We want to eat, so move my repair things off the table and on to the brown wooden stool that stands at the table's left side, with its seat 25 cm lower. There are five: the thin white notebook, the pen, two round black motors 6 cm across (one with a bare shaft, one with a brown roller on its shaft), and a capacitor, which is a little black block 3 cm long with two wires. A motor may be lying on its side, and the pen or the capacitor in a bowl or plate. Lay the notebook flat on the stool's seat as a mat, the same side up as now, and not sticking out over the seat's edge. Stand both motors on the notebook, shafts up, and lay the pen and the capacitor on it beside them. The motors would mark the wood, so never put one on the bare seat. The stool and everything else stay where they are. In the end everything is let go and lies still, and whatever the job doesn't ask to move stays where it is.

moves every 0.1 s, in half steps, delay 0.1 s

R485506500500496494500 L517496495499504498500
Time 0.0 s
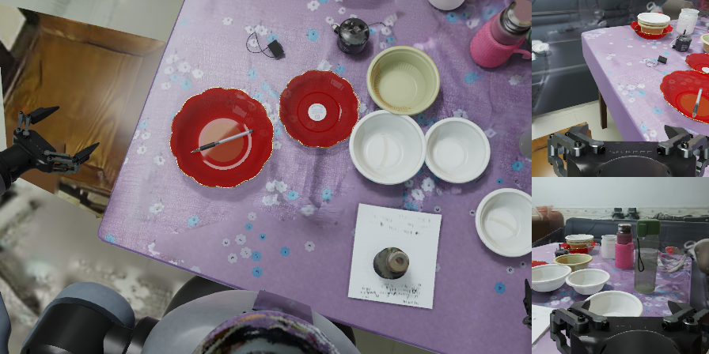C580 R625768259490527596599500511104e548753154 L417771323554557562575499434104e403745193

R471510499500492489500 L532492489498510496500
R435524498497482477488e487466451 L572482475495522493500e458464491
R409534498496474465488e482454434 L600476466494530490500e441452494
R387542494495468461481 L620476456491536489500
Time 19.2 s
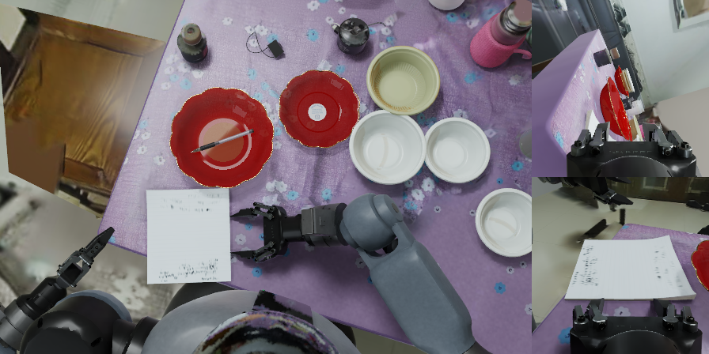C580 R479797274418557497496500600068e592755200 L431776272563508577529405486046e408706158

R457500500500496500500 L495542387491472471492e527478481
R459500499 L493548397491472473495e508488493
R459500499 L497560428493478477500
R458500498498498501500 L495570461494478479500
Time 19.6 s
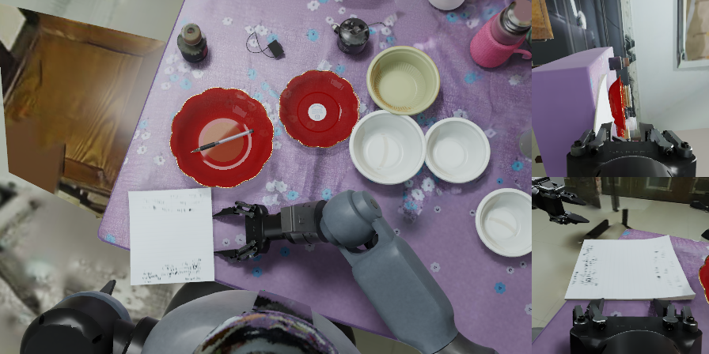C580 R471797274418557496495500600068e587757204 L430786250548503587511401497038e414703154

R459500499 L495560489498482484500
R460500501500496500500 L498550494497488488500e477534522
R461500501 L494524500500494494500e453510523
R465500499e471512509 L500506500
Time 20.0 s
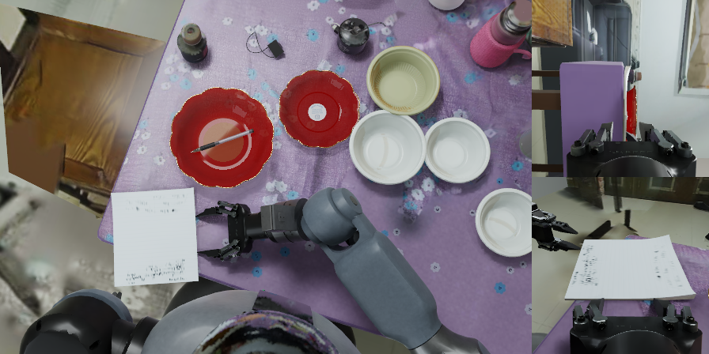C580 R463797274418557494493500600068e582759207 L429797247539501592501400500037e416711156

R482502499e481508501
R492500497 L499494503e489496505
L497494503e489496505
L499496503
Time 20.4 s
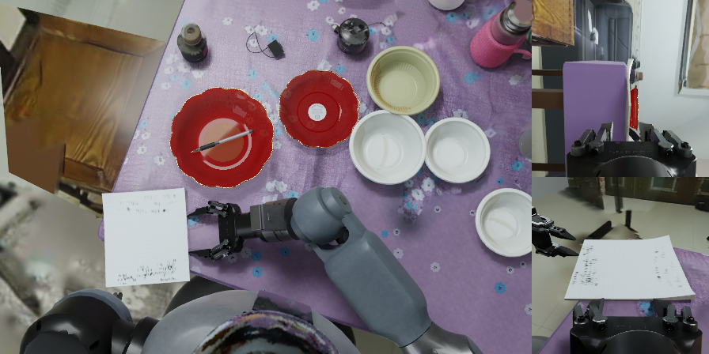C580 R459797274418557494492500600068e579760209 L429798246539501592501400501037e412711158

L499496503
L499496503
L499496503
hold
hold
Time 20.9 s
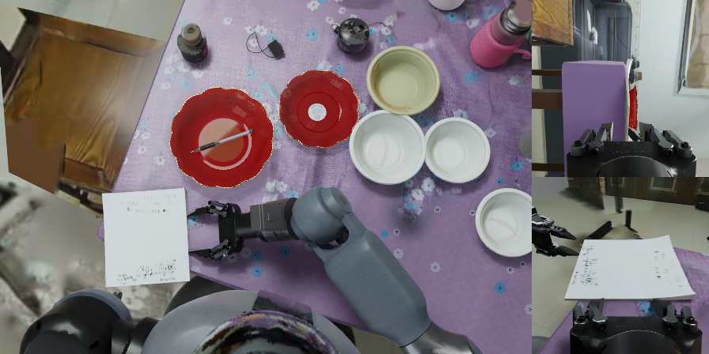C580 R459797274418557494492500600068e580760208 L429797247539500592501400500037e411711158

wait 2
R511488500 L506500515
R522476502 L514502529
R554458506503502501500 L520500544e477504513
R581446508505504502500 L522498549e468504517
R608452510512514502500 L522498539500502500495
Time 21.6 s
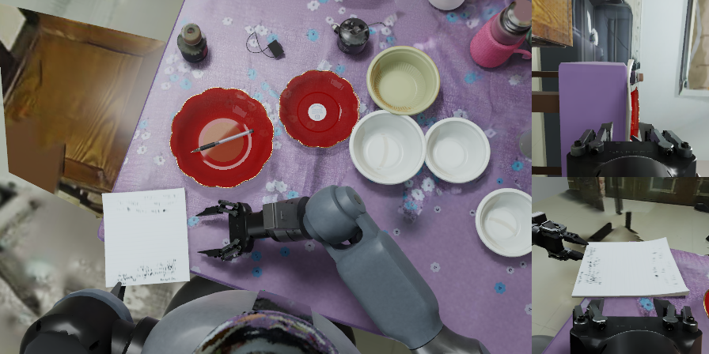C580 R467792274418557494493500600068e584758205 L431798253538501592501400500037e409711159

R617458506517520504500 L518498529500500500495
R622466502517522506500 L510498520500500500495
R620464503517522506500e549446387 L507498517e474502517
R622468502517522504500e542440390 L504500509500500500468e471500518
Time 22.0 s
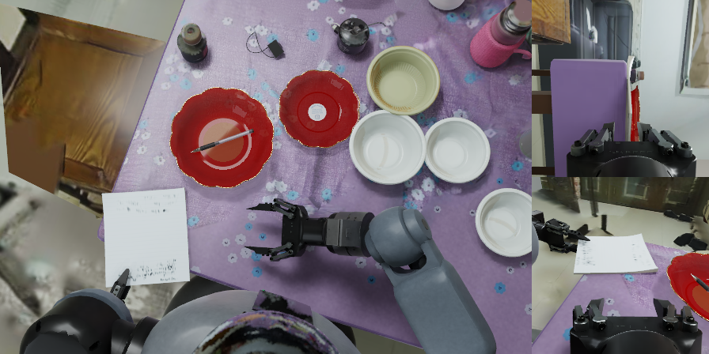C580 R491784276417554512508490599068e598749188 L434797258538501592501400500032e407712161

R622466502515524505500 L505502502500502500469
R624468503515524505500 L504502498500500500480
R624470502517522504500 L500504500
R624472503516522502500 L500504500e485500510
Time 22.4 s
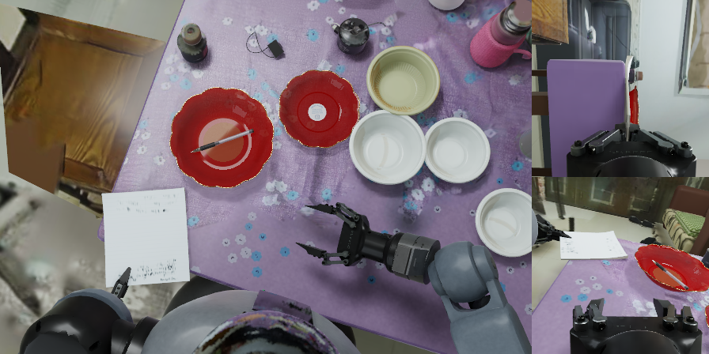C580 R520776278419547534527478594068e607733166 L434797259539500592501400500005e403711163

R624472503514522503500e505434427 L500504500e481500512
R626474503514524503500e489448431 L490490502
R626476503514524503500 L480476504
R620478503512522504500 L452460515
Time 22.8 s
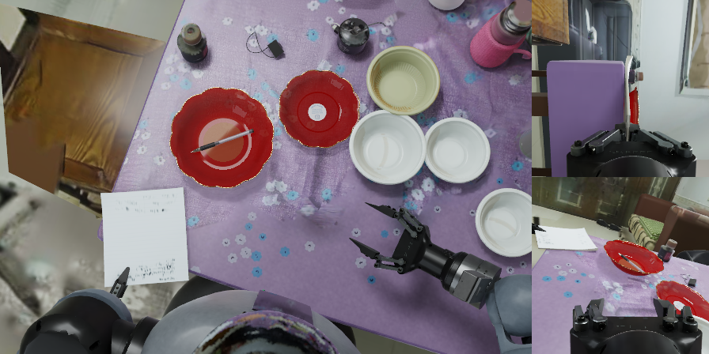C580 R542770279424541550540469586068e608722154 L433796259539501592501400500005e400710164

R614478505512522504500 L434452524502498499497
R583486503510516503500 L417462551502492499497
R552492500505510502500 L413476572500488500497
R522496500 L409486589501486502497
